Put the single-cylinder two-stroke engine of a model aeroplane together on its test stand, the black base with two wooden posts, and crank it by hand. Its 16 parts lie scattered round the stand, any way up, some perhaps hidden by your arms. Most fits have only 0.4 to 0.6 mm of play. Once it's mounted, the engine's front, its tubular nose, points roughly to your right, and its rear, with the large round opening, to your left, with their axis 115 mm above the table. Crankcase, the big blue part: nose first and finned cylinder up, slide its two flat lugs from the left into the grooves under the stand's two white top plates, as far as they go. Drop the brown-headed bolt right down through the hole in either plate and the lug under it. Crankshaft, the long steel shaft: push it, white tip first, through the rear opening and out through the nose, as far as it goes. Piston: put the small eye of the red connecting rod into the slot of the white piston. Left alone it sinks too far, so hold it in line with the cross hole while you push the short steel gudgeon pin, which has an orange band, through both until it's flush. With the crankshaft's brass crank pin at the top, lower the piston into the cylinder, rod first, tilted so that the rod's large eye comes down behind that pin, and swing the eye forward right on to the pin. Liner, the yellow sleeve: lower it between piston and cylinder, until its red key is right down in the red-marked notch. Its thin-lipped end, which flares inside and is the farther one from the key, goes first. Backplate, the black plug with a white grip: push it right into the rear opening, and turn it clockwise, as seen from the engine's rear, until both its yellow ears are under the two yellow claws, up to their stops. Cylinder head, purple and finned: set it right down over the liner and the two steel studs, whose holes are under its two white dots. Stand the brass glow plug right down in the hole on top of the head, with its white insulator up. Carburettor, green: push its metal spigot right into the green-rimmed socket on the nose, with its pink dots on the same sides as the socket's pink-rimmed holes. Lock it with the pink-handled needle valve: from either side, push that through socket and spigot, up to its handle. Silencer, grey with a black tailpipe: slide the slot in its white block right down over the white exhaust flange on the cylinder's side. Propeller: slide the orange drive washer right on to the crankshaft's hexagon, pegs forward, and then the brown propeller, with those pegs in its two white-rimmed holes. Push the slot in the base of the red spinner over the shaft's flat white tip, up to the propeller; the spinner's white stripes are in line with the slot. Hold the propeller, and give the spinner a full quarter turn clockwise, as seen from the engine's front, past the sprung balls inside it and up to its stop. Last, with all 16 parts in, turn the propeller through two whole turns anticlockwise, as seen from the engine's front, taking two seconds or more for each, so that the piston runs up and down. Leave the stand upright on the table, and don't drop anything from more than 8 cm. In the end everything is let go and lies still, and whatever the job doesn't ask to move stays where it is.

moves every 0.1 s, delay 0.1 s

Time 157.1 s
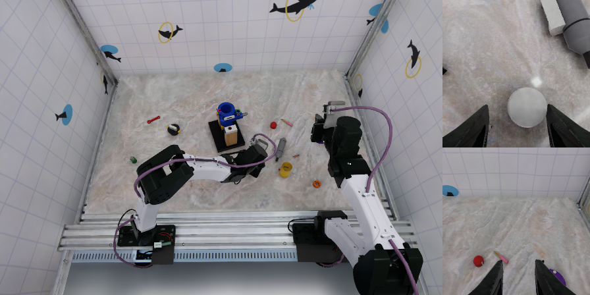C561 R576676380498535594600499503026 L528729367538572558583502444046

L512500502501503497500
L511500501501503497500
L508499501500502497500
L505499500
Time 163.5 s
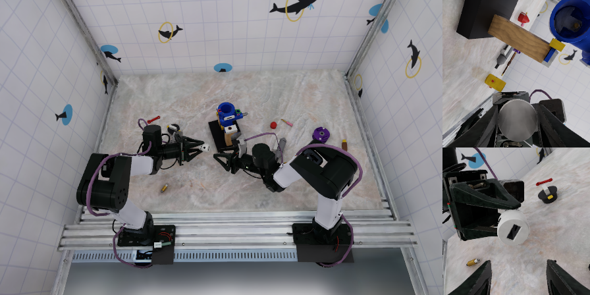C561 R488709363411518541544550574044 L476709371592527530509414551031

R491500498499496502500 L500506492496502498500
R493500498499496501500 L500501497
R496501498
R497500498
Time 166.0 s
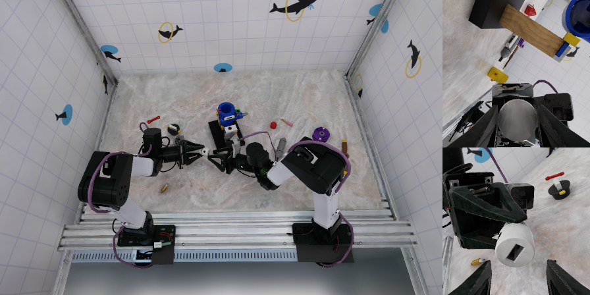C561 R481711363408517535539552576044 L476711368593526526508416554031

R491496506501503503500
R492496506501502502500
R494495505502502502500
R493494505502502502500
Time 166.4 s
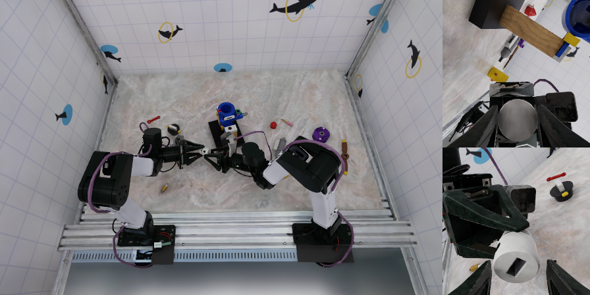C561 R478711365408517536539553575044 L476711368593526526508416554031

R493496505502502502500
R493496504
R496496503
R498495503
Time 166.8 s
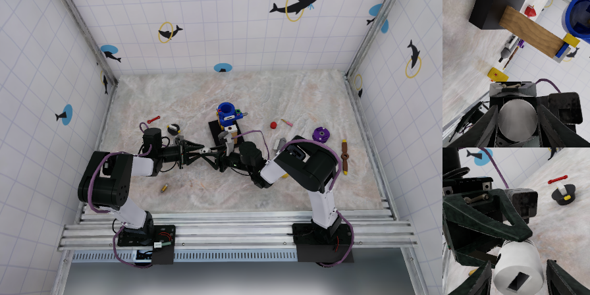C561 R476711365408516536539553576044 L476711368593526526508416554031

R499496502
R499496502
R499496502
R499496502
R499496502
R500496502
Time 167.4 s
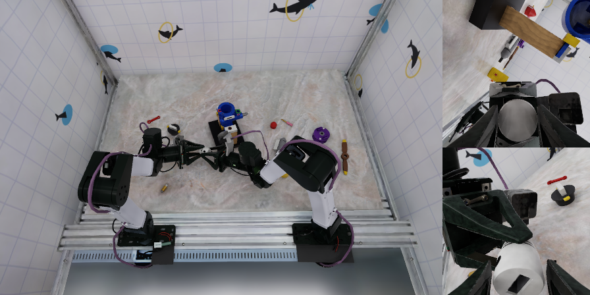C561 R476711366408516537539552576044 L476711368593526526508416554031

R500496501
R500496500
R500497500
hold
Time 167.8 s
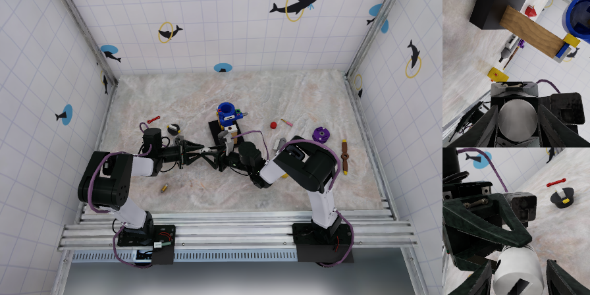C561 R476710366409515537540552576044 L476711368593526526508417554031

hold
hold
hold
R500500500499500500494
R500500500499500500494
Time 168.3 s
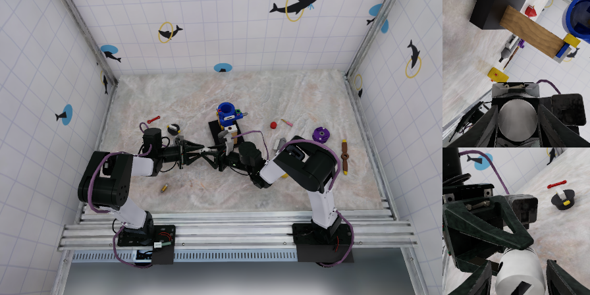C561 R476710366408514538539552576043 L476711368593526526508417554031

R500500500500500500488
R500500500500500500488
R500500500500500500488
R500500499500499500488
